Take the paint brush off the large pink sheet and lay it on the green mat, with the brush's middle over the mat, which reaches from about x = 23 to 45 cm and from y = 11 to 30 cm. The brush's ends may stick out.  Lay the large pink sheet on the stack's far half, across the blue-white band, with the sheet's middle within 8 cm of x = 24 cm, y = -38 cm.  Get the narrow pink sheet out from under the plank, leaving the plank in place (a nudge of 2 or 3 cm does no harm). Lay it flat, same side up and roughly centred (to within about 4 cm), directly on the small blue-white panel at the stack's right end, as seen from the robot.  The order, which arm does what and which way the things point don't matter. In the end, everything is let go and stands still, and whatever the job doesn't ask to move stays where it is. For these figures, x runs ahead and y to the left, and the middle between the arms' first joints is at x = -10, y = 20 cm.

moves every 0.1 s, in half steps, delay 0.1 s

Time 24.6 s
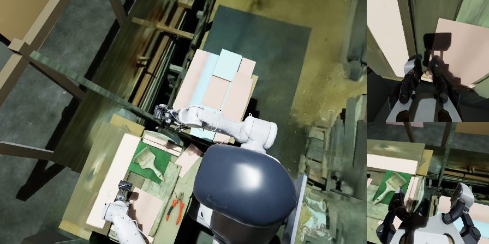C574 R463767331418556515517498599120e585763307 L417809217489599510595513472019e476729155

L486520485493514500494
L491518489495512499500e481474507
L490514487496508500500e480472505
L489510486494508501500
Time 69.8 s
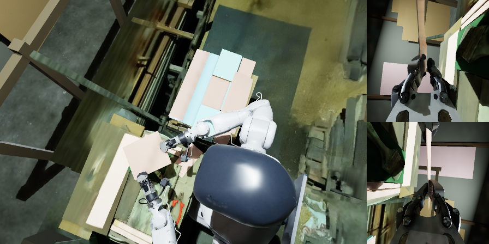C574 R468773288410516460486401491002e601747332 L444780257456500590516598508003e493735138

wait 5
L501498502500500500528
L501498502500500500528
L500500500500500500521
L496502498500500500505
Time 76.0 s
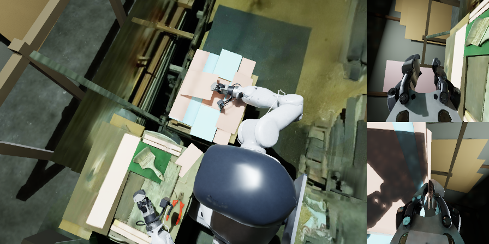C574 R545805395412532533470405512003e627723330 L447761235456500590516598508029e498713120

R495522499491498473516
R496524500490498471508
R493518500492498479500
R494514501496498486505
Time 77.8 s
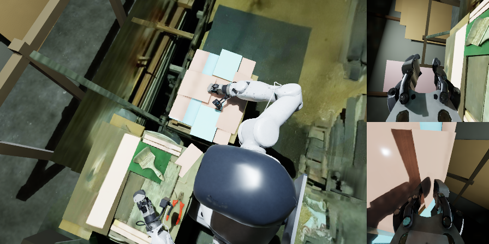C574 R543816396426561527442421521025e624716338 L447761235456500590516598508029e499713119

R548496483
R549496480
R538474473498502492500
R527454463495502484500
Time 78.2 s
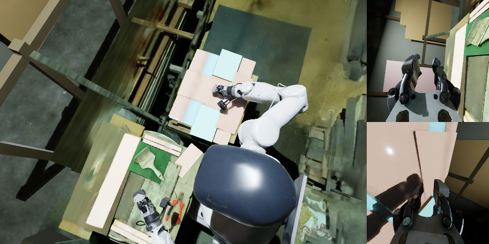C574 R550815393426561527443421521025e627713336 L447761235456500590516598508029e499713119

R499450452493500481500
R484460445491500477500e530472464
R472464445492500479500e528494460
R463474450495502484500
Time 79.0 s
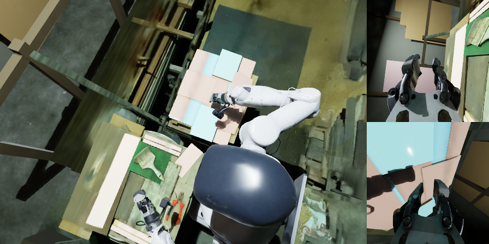C574 R546805372448583521423444530025e635705328 L447761235456500590516598508029e499713119

R468502449494502485500
R454500434493498483500
R468498458495498491500
R469498456495498491500e484524512
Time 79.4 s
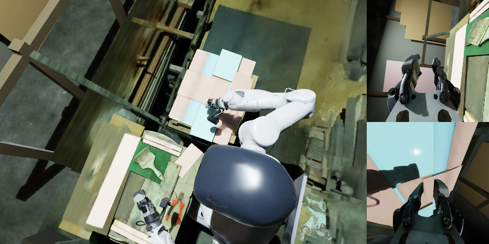C574 R540806362457589518418453533025e633711329 L447761235456500590516598508029e499713119

R472504445495502484500
R456498430494500485500
R470496457495498491500e469506537
R472496456495498491500e461494551
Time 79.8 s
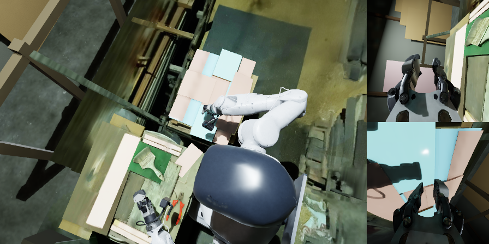C574 R534806351466593514414464536025e627718333 L447761235456500590516598508029e499713119

R481504444494498482500
R471502427492496482500
R477498458497498490500e448494549
R479498457496502493500e448488549
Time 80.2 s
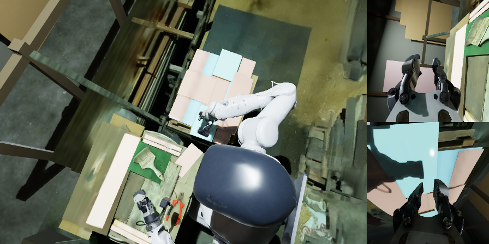C574 R530807340477597509411475538025e618720342 L447761235456500590516598508029e499713119

R489502442495506487500
R483500424493506488500
R481498453497502495500
R485498451495506496500
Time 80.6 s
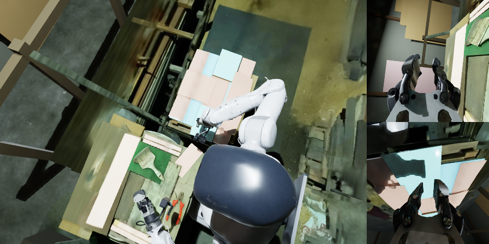C574 R528807329485599507411484543025e609724347 L447761235456500590516598508029e499713119

R494500439495514491500e471550487
R492502419490514492500e463554485
R491500450495506496500
R495500449495508496500
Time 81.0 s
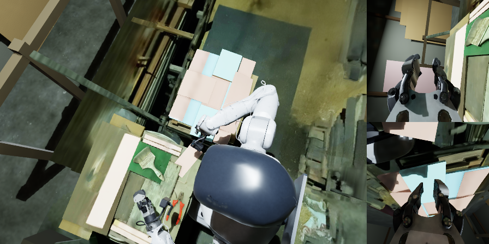C574 R528808319492600505414490551025e604732345 L447761235456500590516598508029e499713119

R503500438494512494500e469532491
R503502419491512493500e440506524
R500500453497506495500
R499500459499504494500
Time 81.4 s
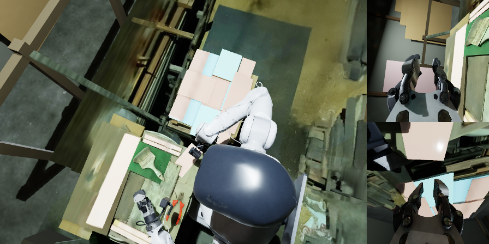C574 R528808306497600501419497559025e596737345 L447761235456500590516598508029e499713119

R501504443496510493500e426494528
R502506441496508493500
R497502460497506495500
R496508465e457506502
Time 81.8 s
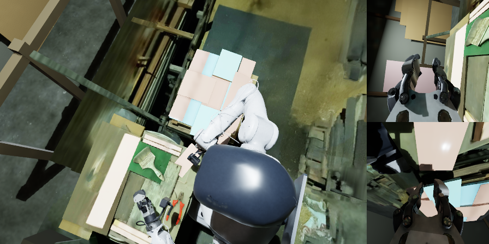C574 R529809296501600498423502564025e585737349 L447761235456500590516598508029e499713119

R494512471
R495512473
R496510477
R497508483e472500503
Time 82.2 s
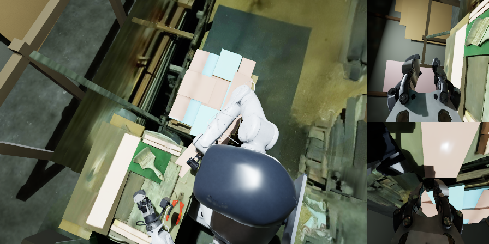C574 R528811289502600497424504565025e578739348 L447761235456500590516598508029e499713119

R498506485e469494507
R496506489
R496506486
R496506486
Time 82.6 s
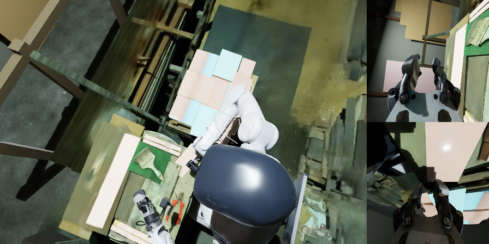C574 R528813287503600497424504565025e574739348 L447761235456500590516598508029e499713119

R498504489e473494505
R500502496e476490507
hold
hold
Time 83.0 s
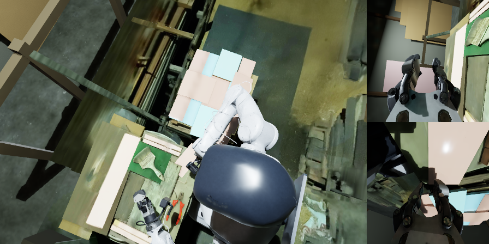C574 R528814285502600497424504565025e571738348 L447761235456500590516598508029e499713119

hold
hold
R502506499
R503512501
R503512501
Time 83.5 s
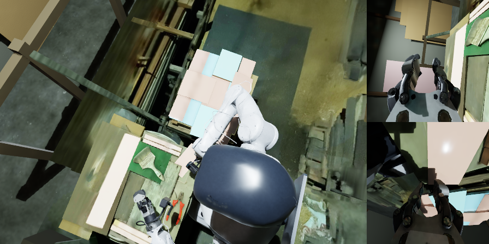C574 R528814285502600497424503565025e571738349 L447761235456500590516598508029e499713119

R504512500e482490506
R503512498e477488509
R499512503
R499510503
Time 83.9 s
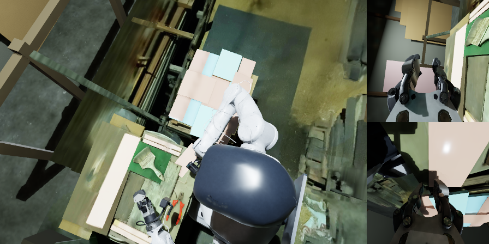C574 R528817285503600497424504565025e569737349 L447761235456500590516598508029e499713119

R500510500
R499510498e481494504
R501512497e479492503
R500500500
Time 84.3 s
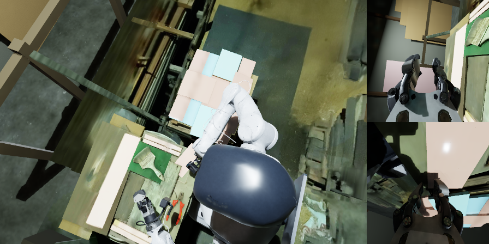C574 R528818285502600497424503565025e567736350 L447761235456500590516598508029e499713119

hold
hold
hold
R500502500500500500474
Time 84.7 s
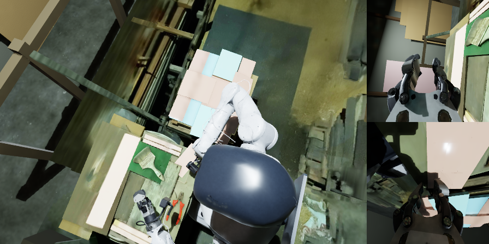C574 R528818285502600497424504565025e566735350 L447761235456500590516598508029e499713119

R500502500500500500474
R503502498500500500486
R503502498500500500492
R503500498500500500492
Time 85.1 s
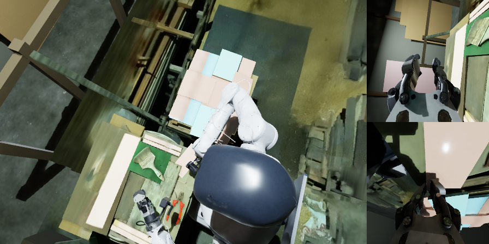C574 R528818286502600498424503565008e566735350 L447761235456500590516598508029e499713119

R503500498499500498492
hold
hold
hold
hold
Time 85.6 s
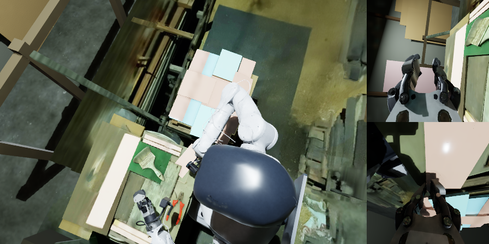C574 R528818285502600497424504565008e567734351 L447761235456500590516598508029e499713119

hold
R513492518499492498492
R524482537498482497492
R524472548497480495492
R519468544497480495492
R501450548497498499492
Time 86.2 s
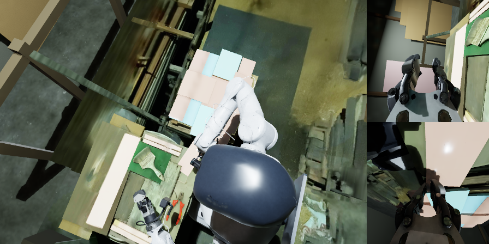C574 R533815292507600496417508554008e571728355 L447761235456500590516598508029e499713119

R485434553498516501492
R467422554499526503492e521436524
R460418550500528500492e515442521
R455416550501528502492
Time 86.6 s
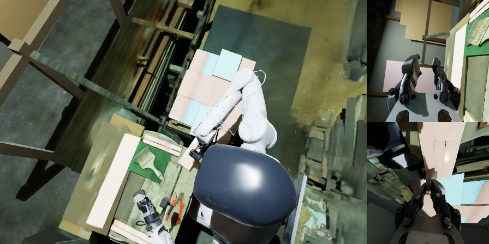C574 R532802302509599492424512563008e577717360 L447761235456500590516598508029e499713119

R455416550500530504492
R457416549499530503492
R455416550501530502492
R457422558502532503492
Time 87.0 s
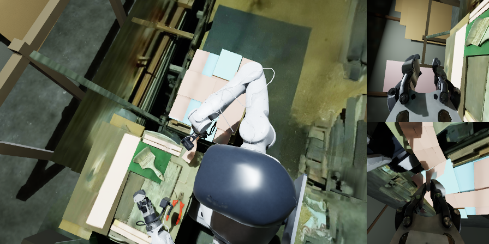C574 R525786310509599489439514578008e581709362 L447761235456500590516598508029e499713119

R462426565499532503492
R470436571502534503492
R473446576504536507492
R484460575505538509492
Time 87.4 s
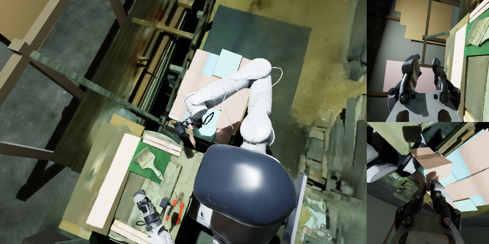C574 R519773321506599487456514589008e585703363 L447761235456500590516598508029e499713119

R489470576507538512492
R496484544505522509492
R499490545507522508492
R499490561506530510492
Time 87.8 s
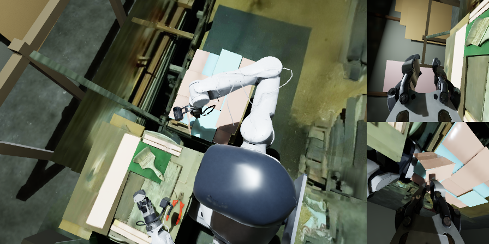C574 R518768334498599490477509597008e593698362 L447761235456500590516598508029e499713119

R500492551504522507492
R503494552506522506492
R503494563506530510492
R505494555504524507492
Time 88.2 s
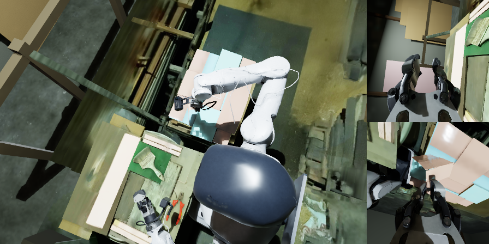C574 R517766346490599495497505600008e600694360 L447761235456500590516598508029e499713119

R507496554504524507492
R503496563505530509492
R506498553506524506492
R506498550504524507492
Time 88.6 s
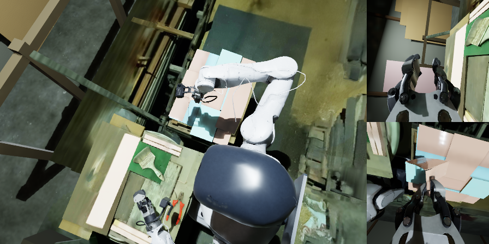C574 R518766357485599500514502599008e605691357 L447761235456500590516598508029e499713119

R508498560506532510492
R513496573508538509492
R517496571506538510492
R519496572507538512492
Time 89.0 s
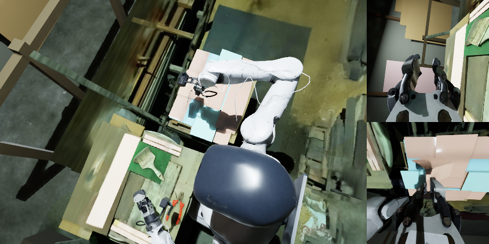C574 R520765370479597509538500592008e609688355 L447761235456500590516598508029e499713119

R522496573508538509492
R513498541503522505492
R515498540504522507492
R522498557506530510492
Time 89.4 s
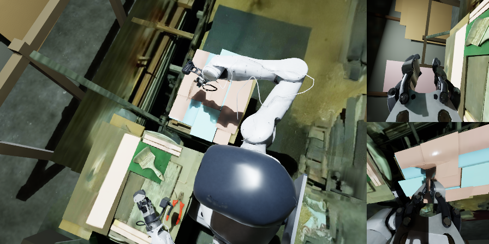C574 R523765381476596517556499583008e612687353 L447761235456500590516598508029e499713119

R519498544506522506492
R519498544504520502492e502488496
R524498556506526503492e501490497
R525498555508524502492
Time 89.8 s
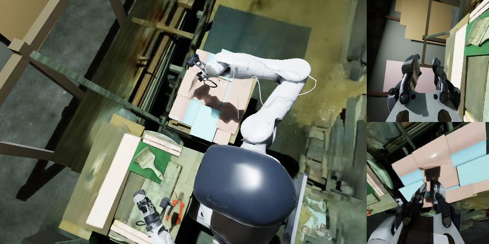C574 R527764392475593526571500570008e614685351 L447761235456500590516598508029e499713119

R526500547505524501492
R532498558505528501492
R529498553506524503492
R531498552506524503492
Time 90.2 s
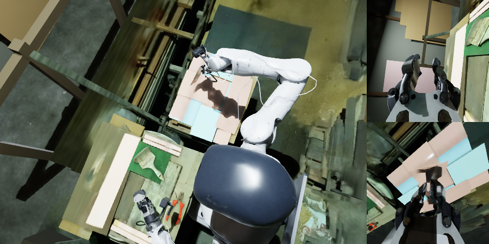C574 R532764402479592533582498557008e615685351 L447761235456500590516598508029e499713119

R535500556506528503492
R534498554506526503492
R535498551505524501492
R538498556507526500492
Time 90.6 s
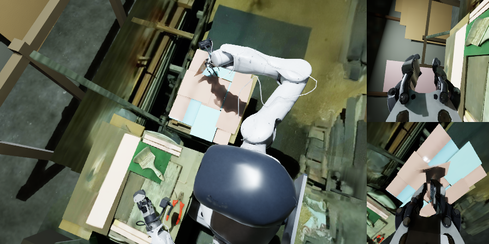C574 R540764414485590542592497539008e615685351 L447761235456500590516598508029e499713119

R536500553508524502492
R537500550506524503492
R542500554506526503492
R542500554506526503492
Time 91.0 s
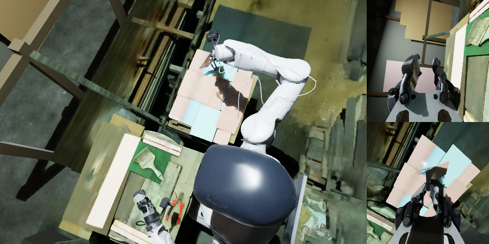C574 R548764425492587548598497522008e615686351 L447761235456500590516598508029e499713119

R542500552505526501492e490498506
R541500550505526501492e488498507
R538500545505522501492
R522500526503512501492
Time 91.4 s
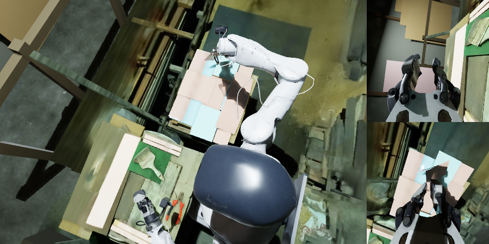C574 R557763436500585553600498503008e613687352 L447761235456500590516598508029e499713119

R518502522503510501492
R516500523504512502492
R517500520503512501492
R512500516503510501492
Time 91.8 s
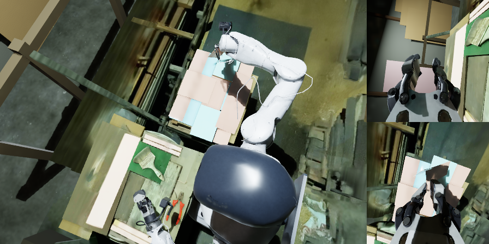C574 R562763441504584554600499494008e612688353 L447761235456500590516598508029e499713119

R508502514503508501492
R509502511503506501492
R506500510501506502492
R506500510500506500492
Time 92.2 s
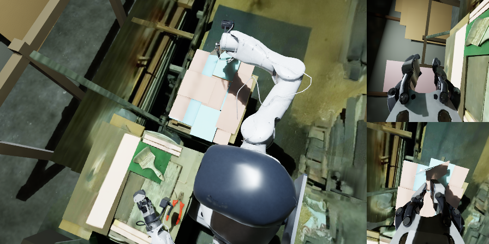C574 R564764443507583555599500489008e611688354 L447761235456500590516598508029e499713119

R506500510502504499492e491492505
R502498508503504501492e493490504
R502500503
hold
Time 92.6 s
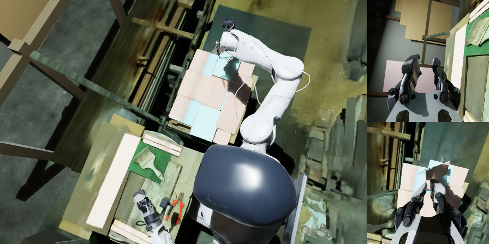C574 R565764445508583556599500485008e610688354 L447761235456500590516598508029e499713119

hold
hold
hold
hold
